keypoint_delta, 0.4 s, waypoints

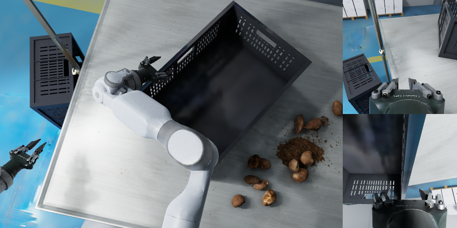R -19 1110 523, 58 57 59, -72 1 70, 70. L -478 1176 239, 37 59 72, 88 2 -47, 24. Camera 1350, 0 96 28, 100 0 0

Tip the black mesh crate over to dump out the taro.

R509441454504498498498499504 L500500500504500498496500502
